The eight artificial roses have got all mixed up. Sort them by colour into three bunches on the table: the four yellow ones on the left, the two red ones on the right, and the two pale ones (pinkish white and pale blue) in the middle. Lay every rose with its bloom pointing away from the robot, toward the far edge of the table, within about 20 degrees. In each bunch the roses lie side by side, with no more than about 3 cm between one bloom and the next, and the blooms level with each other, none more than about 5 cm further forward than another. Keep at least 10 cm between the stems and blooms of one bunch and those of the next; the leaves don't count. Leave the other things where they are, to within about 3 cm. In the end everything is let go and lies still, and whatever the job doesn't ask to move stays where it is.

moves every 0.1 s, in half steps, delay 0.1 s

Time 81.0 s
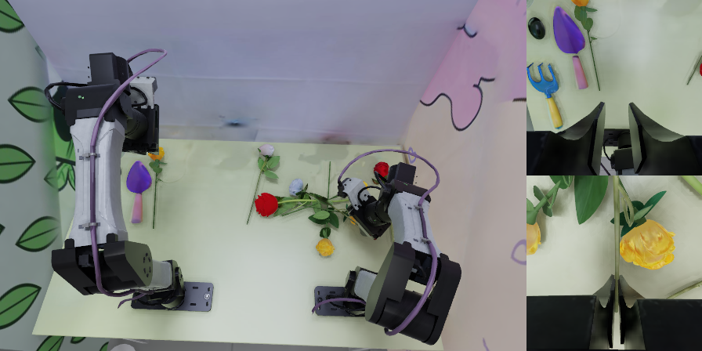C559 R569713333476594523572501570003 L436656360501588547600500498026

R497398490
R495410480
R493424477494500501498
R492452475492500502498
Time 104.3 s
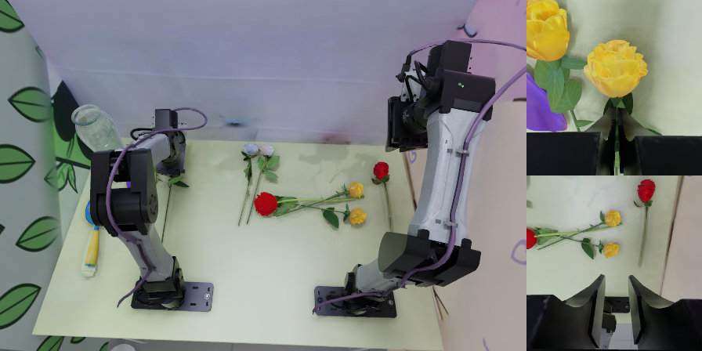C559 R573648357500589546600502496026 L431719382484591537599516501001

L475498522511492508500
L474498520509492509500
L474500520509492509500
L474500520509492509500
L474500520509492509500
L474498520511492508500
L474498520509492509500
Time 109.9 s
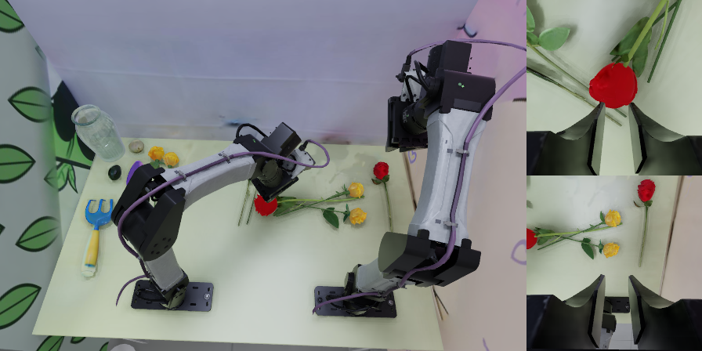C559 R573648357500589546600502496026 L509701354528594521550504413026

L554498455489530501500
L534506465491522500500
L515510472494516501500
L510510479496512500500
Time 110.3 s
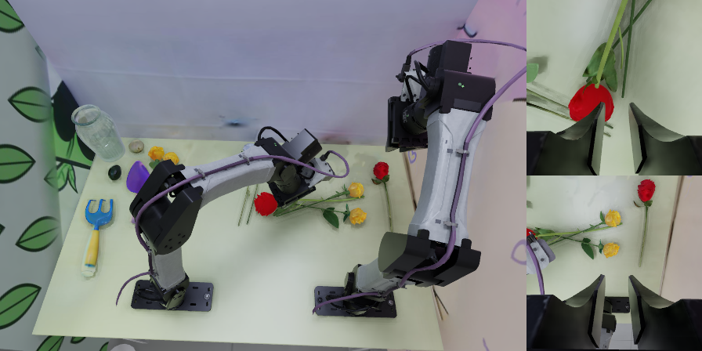C559 R573648357500589546600502496026 L517703350529595514540502408026

L510506479496512500500
L508506480495510498500
L508504480495510498500
L508504480495510498500
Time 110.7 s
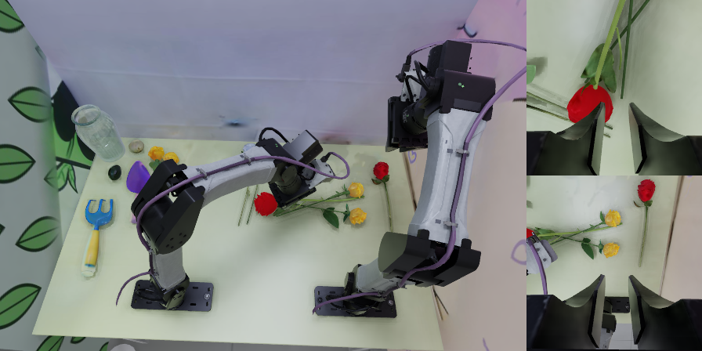C559 R573648357500589546600502496026 L517703350529595514539501408026

L509502482496510500500
L509502482497510499500
L509502482497510499500
L509500482496510497500
L507500483496510497500
L507500483496510497500
L507500483496510497500
L506500481497510499500
L506500481497510499500
L507500483497508499500
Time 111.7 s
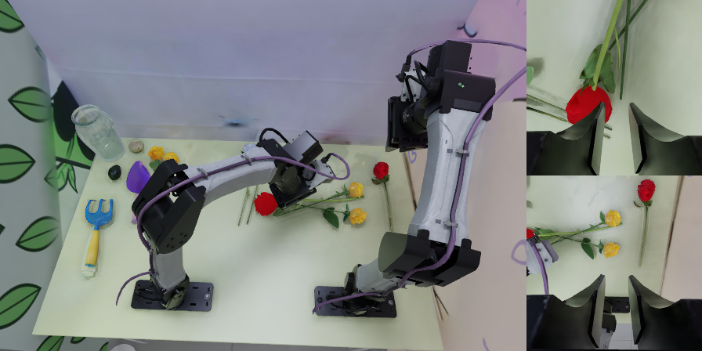C559 R573648357500589546600502496026 L518704349529595513538501407026

L506498486497508499500
L504498487497508499500
L504498487497508499500
L504498487497506499500
L504498487497506499500
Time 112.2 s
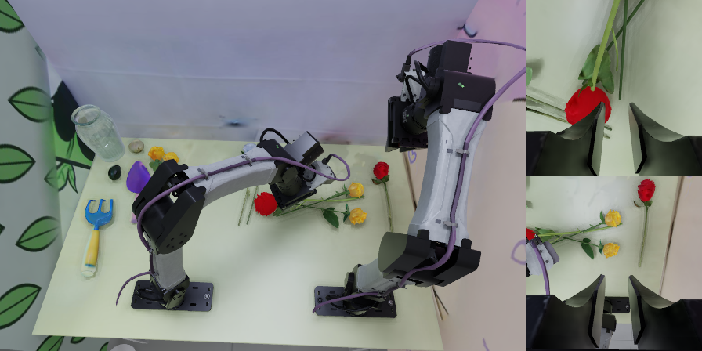C559 R573648357500589546600502496026 L518704349529595513537501407026

L504498487497506499500
L504498487497506499500
L504500487497506499500
L504498487497506499500
L504498489497506499500
L504498489
L502498490
L500518491497504499495
L497536490497504499495
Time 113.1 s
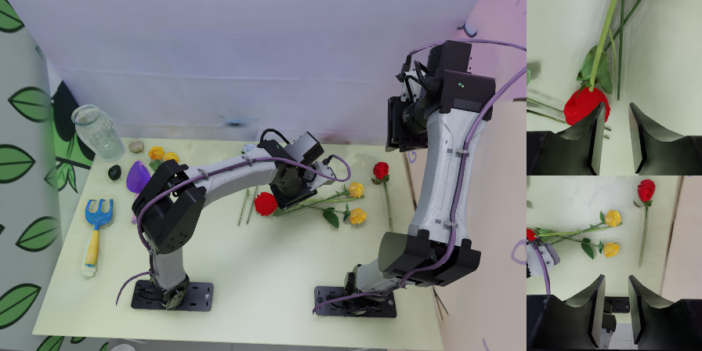C559 R573648357500589546600502496026 L518704349530595512536500407025

L497558490
L500568496
L507560501
L512550505
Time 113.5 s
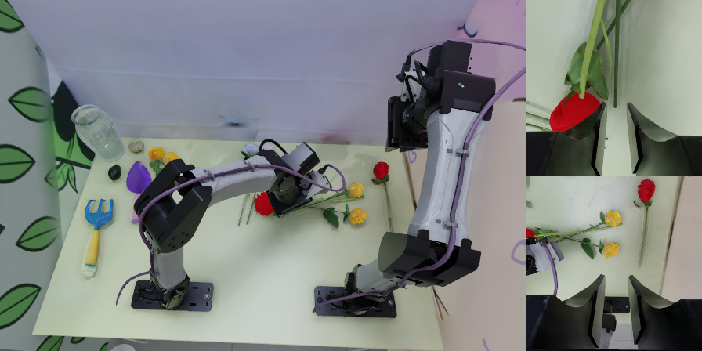C559 R573648357500589546600502496026 L516713346528596510536499407022

L515530508504502494500
L514520506504502494500
L511510504
L507506501
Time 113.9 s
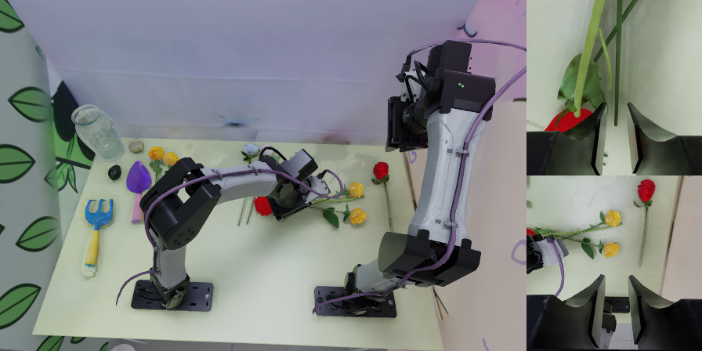C559 R573648357500589546600502496026 L517718347529595511536500407022

L504504500
L503504496
L501504497
L500504496
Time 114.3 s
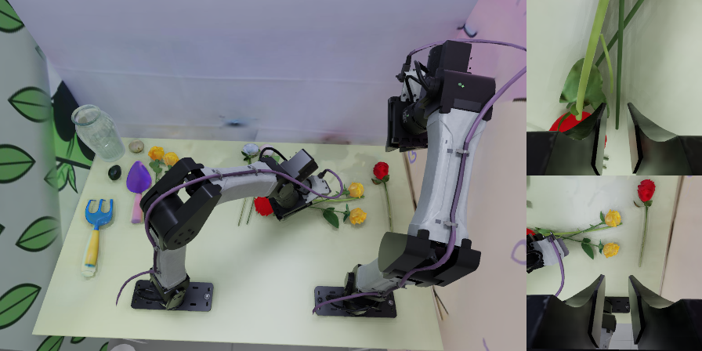C559 R573648357500589546600502496026 L517719348530595512536500407022

L500504496
L500506496
L500504496
L500506496
L500504496
L500504496
L500504496
L500504496
L500504496
L500504496
L500504496
L501502497
hold
L502500499500502500479
L502500499500502500479
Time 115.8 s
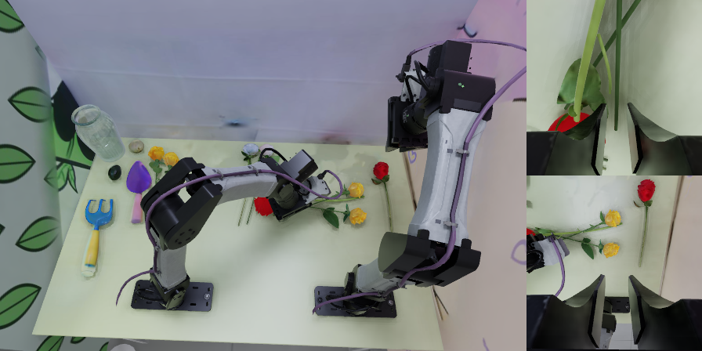C559 R573648357500589546600502496026 L517719347530595511535500406016

L502500499500500500491
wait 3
L500486500
L502474499
L502442499
L502410499
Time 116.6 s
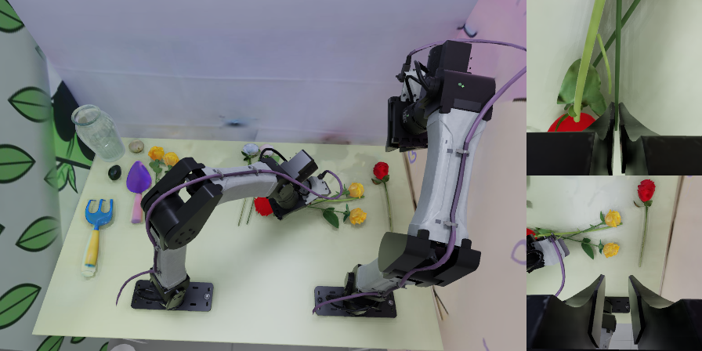C559 R573648357500589546600502496026 L517719347530595511535500406004

L503378501
L500358500
L496364496
L488380490
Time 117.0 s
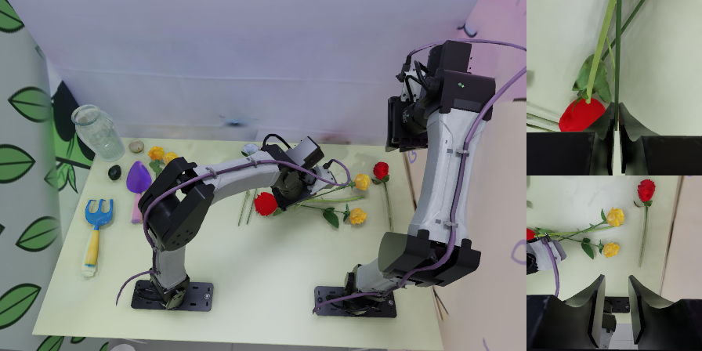C559 R573648357500589546600502496026 L520706349530595511535500406004

L481420485
L480446483
L484460486
L491460491
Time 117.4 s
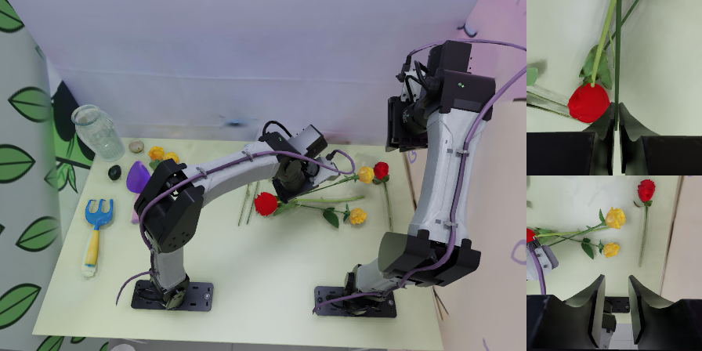C559 R573648357500589546600502496026 L519699348529595510535499406004

L496458496
L496458497504500494497
L498458496504500494497
L498458496504500494497
L497458499504500494497
L497458499504500494497
L499458498504500494497
L497458499504500496497
L497458499506500495497
L497458499506500495497
